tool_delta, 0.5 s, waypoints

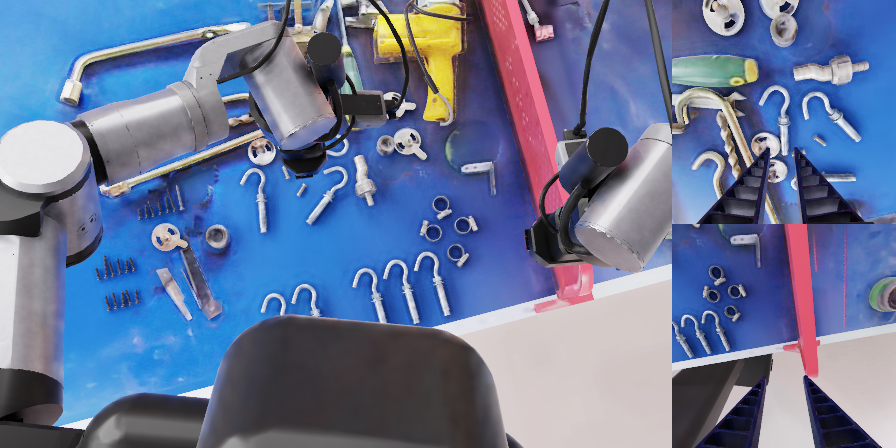R 273 988 114, 0 100 0, 100 0 9, 39. L -40 1107 277, 10 99 1, 14 0 -99, 26. Camera 1162, 0 99 15, 100 0 0

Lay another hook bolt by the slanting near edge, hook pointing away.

R499499501500500500501 L516503540500500500501
